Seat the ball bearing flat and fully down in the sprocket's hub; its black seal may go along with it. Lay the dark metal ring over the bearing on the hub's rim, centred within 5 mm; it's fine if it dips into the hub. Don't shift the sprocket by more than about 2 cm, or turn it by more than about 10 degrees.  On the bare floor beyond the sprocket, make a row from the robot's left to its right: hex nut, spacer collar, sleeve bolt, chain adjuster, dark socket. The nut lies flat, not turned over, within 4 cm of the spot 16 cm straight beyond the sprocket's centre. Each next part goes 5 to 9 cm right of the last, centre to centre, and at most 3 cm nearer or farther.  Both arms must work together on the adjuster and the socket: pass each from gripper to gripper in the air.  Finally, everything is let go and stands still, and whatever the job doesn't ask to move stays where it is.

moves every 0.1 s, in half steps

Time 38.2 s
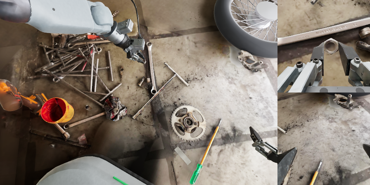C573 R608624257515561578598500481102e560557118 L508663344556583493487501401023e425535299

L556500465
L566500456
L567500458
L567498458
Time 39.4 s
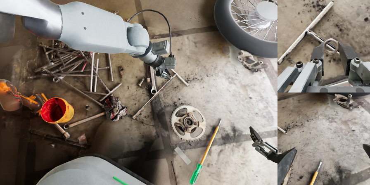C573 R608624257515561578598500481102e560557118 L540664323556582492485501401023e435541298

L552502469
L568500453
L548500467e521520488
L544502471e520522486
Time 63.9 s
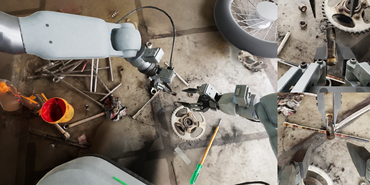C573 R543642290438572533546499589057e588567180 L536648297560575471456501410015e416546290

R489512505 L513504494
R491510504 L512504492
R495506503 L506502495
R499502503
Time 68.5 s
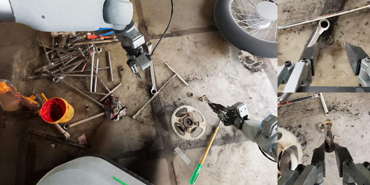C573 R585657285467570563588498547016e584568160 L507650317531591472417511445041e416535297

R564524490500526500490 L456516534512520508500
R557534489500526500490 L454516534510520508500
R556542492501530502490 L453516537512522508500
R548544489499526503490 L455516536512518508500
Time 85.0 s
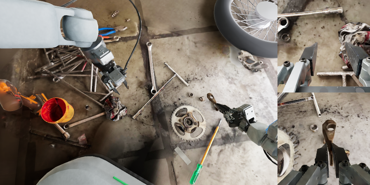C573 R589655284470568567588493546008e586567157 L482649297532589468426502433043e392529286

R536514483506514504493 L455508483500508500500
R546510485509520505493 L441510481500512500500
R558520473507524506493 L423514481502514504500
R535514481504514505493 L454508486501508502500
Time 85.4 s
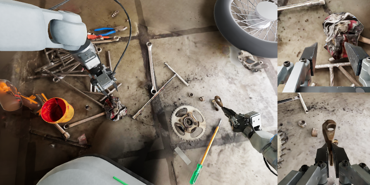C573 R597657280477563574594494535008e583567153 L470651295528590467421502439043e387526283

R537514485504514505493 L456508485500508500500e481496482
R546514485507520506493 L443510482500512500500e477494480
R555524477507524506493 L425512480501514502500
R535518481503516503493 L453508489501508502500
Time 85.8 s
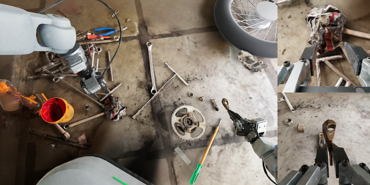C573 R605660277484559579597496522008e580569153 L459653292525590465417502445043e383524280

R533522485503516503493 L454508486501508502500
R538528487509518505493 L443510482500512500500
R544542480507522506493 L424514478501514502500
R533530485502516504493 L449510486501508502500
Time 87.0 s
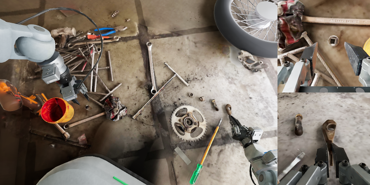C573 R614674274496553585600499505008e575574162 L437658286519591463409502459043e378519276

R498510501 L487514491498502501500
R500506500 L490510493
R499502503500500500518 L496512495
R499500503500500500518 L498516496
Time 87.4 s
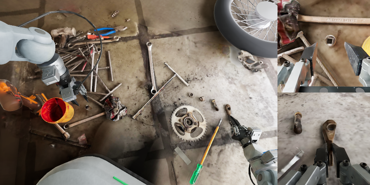C573 R614675274497553585600499505015e575574163 L435660285518591463409502460043e378520276

R498500501500500500515 L499512494
L497508495
L498508496
L498506496
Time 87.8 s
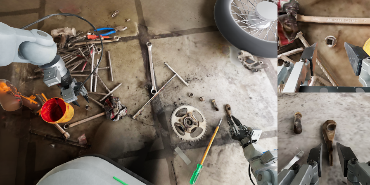C573 R614675274497553585600499505024e575574163 L436662285518591463409502460043e379521276

L498504496
hold
hold
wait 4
R499486494 L502514499
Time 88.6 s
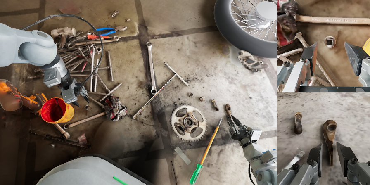C573 R614675274496553584600499505024e575574162 L435663285518591463408502460043e379522276

R500472485 L503528497
R501448479 L502538495
R500430480 L499540494
R498442490 L498526496
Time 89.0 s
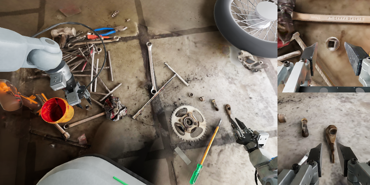C573 R613666269496554584600499505024e575571151 L436669283518591462408502460043e382526277

R490442502 L497518497
R485432507 L500516500
R489446505 L501512497
R493458508 L499504498500500500460
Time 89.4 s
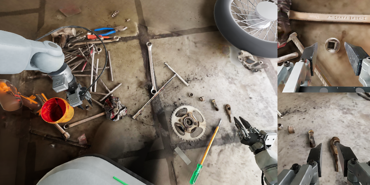C573 R610656270496554584600499505024e575568143 L436672283518591462408502460038e383528277

R492466506 L498500501501500502460
R498474505 L498500501500500500468
R502488504 L498500501500500500478
R504498500 L498500501500500500478
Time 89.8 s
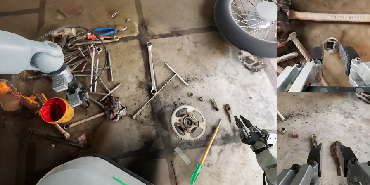C573 R609653271496553585600499505024e574567141 L436672283518591462408502460023e383528277

R506498499 L500500500500500500478
R506498499 L500482500
R506498499 L500466500
R504498500 L502456504
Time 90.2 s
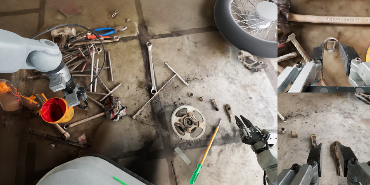C573 R609653271496553585600499505024e575567141 L435670282517591462408501460023e382526277

L507456506
L509462505
L508470503
L506476504
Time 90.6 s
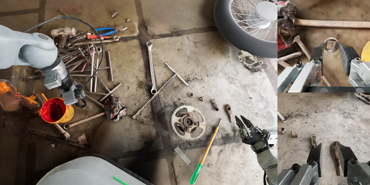C573 R610653271496553585600499505024e575567141 L436662282518591462408501460023e379521276

L504480505
L505482506
L506482504
L504480505
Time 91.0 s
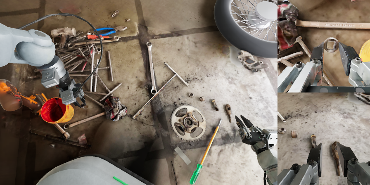C573 R610653271496553585600499505024e575567141 L436659282518591462408501460023e378519275

L504480505
L505486506
L504494505
L504496505
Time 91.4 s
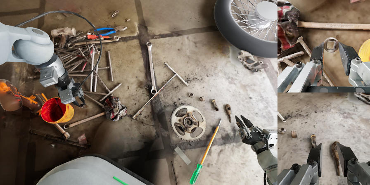C573 R610653271496553585600499505024e575567141 L436658283518591462408501460023e377518275

L504496505
L503496503
L504496505
L503496505
L503498505
L503498505
L503496505
L503496505
L503498505
L503498505
L521494508500496500490
L540490510499492498490
L565486516497490495490
L574484516497488495490
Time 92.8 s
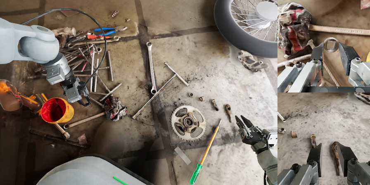C573 R610653271496553585600499505024e575567141 L442656283520590461410501456023e378520276

L566486518498488496490
R486496504500494500532 L563486517498488496490
R473492508497488499532 L571486515497486495490
R463490511497484497522 L579484518497486495490
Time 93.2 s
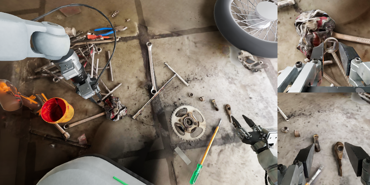C573 R607652271493554584600498509052e576567141 L458654286527588462416503446023e382523279

R474492510499490498506 L546488514498492496490
R464490512497486499500 L547488516498492496490
R447488514495478498500 L558488515497488497490
R435480521497472497500 L579482518497486495490
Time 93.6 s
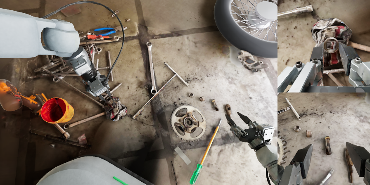C573 R600650273484557581598498521055e578565142 L469652288532587462420503440023e385527281

R458486515499482498500 L546488514498492496490
R460488514498484496500 L543488513498492496490e512520501
R447488514496478495500 L559488517497488497490e516526501
R434480520495472498500 L580484516496486495490
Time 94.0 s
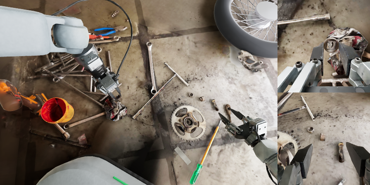C573 R591648276474559576594496535055e581565144 L480650291537585463425504434023e388531282

R460486514497482499500 L546490509497490497490
R460486514498484496500 L543488511498490496490
R446488512496478495500 L557486518498488496490
R432480520497472497500 L578482517496486495490
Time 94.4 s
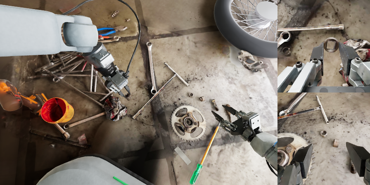C573 R582645278465562570588496548055e585564147 L491648292542583463430503428023e392534283

R460486514497482499500 L549488515498492496490
R461488511497484497500 L544488515498492496490
R448488511494478496500 L557488518497486497490
R435478521497472497500 L579482518497484495490
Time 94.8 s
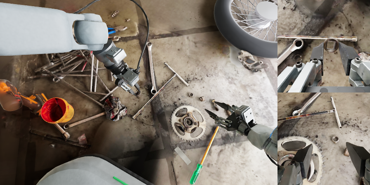C573 R574643281457565562580496560055e587564152 L502646294546582465436503423023e397537285

R461486516499482498500 L549486515498492496490
R458488513497484499500 L546486514498492496490
R443490511495478498500 L559486519497488497490
R435480521497472497500 L578482517497486495490e533530500
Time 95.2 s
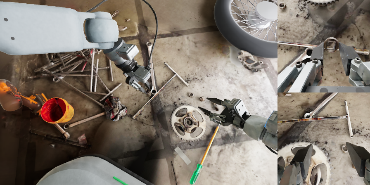C573 R565640283450568554571497570055e590564158 L513644296550580467442502419023e402541286

R458486515499484498500 L548486513498490496490e518522496
R458492515498484496500 L544492508498490496490
R445496510494478496500 L558494506496486495490
R432486520495472498500 L578486501495486494490
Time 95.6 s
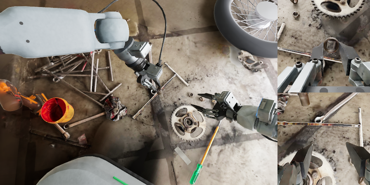C573 R556638286444570544560497580055e591565166 L524643298555578469449502414023e407545286

R462494513497484499500 L546492503497492497490
R466506512497486499500 L538496500499494498490
R460516510497484497500 L540498497499492498490
R455510517497482499500 L548494489498492496490
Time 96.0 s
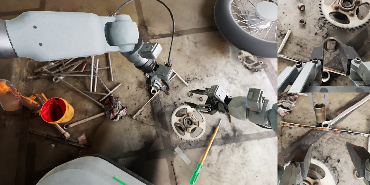C573 R549639289440572537551498586055e590566174 L533643297558577471454502411023e411548286

R466510512497486499500 L535498490497494497490
R475508507497490499500 L528496494
R478510504499494498500 L521498497
R482512504 L516498497
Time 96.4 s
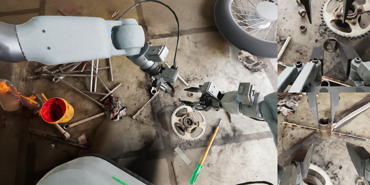C573 R545640291439573533546499589055e589566180 L537643295559576471455501411023e414551285

R484514503 L514498498
R485514505 L514500498
R485512505 L513500499
R485512505 L512500497
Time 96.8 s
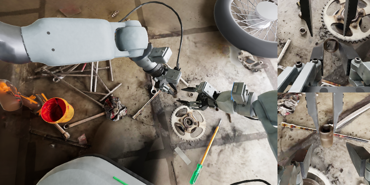C573 R543642292439573532546499589055e588567181 L540643294559576471455501411023e416551285

R489508501 L508498498
R493504499 L504498500
R496502500 L502498504
R496502500 L502498504
R496502500 L501498502
R496502500 L503496501
R496502500 L503496501
R496500500 L503496501
R496500500 L503496501
R496500500 L503496501
R496500500 L503496501
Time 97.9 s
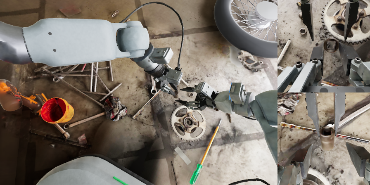C573 R542643292439573532546499589055e588568181 L541643294559576471455501411024e416552285

R496500500
hold
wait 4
R496504502500500500486
R493508503500500500486
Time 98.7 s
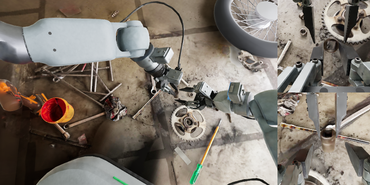C573 R541643293439573532546499589048e587568182 L541643294559576472455501411024e416552285

R490512502498500501489
R495510503
R499504503500500500460
R503502501500500500460
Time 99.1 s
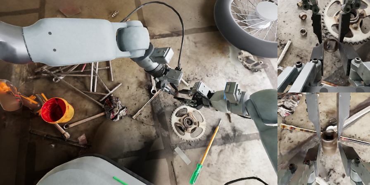C573 R539645293439573532546499589027e586568183 L541643294559576472455501411024e416552285

R504500498500500500470
R504500498500500500477
R502500499500500500477
R502500499500500500477
R502500499
R502500499
R502500499
R503500501
R503500501
R502502499 L500500500500500500518
L500500500500500500518
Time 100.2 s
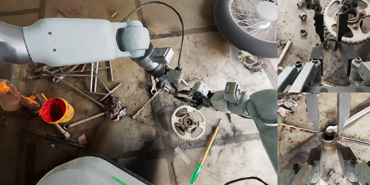C573 R539645293439572532545499589023e586568183 L541643294559576472455501411030e416552285

L500500500500500500516
L500500500500500500506
hold
hold
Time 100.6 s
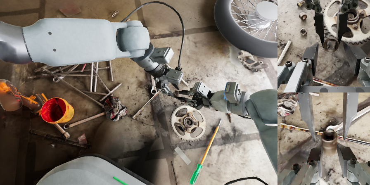C573 R540645293439572532545499589023e586568182 L541643294559576472455501411040e416551285

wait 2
R518502492 L485486507
R536504483 L474470514
R554506479503512501490 L456462525
R561508480503522503490 L448460526
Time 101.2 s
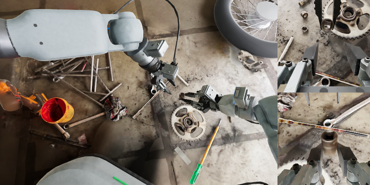C573 R548646290440572536550498587023e588567178 L534637297559576471455501410040e411548286

R555510477503522503490 L447466524
R553506486505522502490 L446470525
R554506488506522504490 L440472523
R559510486506524504490 L436474528
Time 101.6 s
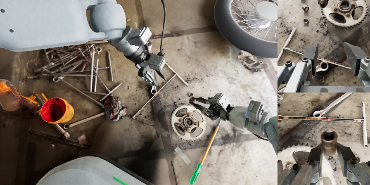C573 R559648287445569547563497578023e588567168 L523631302559576472455501411040e402542285

R541508490503516501490 L459484517
R545510488503518501490 L459484517e472488487
R558508493506524504490 L447480518
R563512484505524502490 L438482529
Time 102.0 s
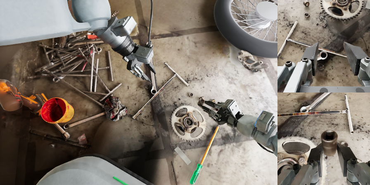C573 R569650284452567557573495568023e587566161 L513627306559576472455501411040e396538283

R565514483505524502490 L454488519
R568512486506526504490 L466490512
R566514485503526503490 L471492509
R566514485503526503490 L484496503
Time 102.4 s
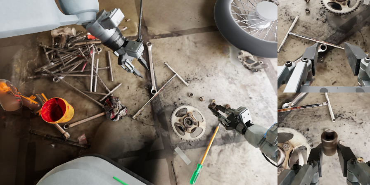C573 R582652282461564567584494554023e586566156 L507625309559576472455501410040e392534282

R568514484506526504490 L495500498
R565514483506524504490 L498502496
R565516483504524505490
R568514486506528504490
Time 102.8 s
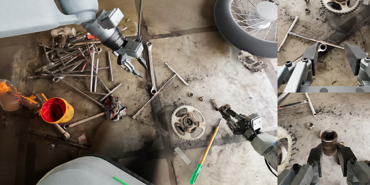C573 R595654279472560575592495538023e583567152 L507625309559576472455501411040e392534282

R564514486505526502490
R560516483503524503490
R567514487506526504490
R565512488506526504490
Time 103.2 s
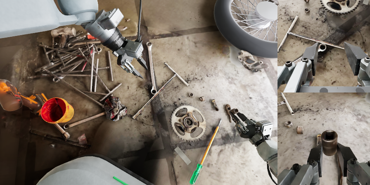C573 R608657276485556581598495521023e580568151 L506625308559576472455501411040e391534282

R563518484504526505490
R568518484506526504490
R565516483505524502490
R559526486503526503490
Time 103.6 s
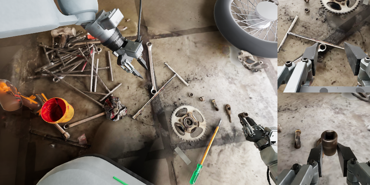C573 R621660273498553585600497504023e578570152 L506625308559576472455501411040e391534282

R556532492506526504490
R545536492504522505490
R532524492501516502490
R519522498503510501490
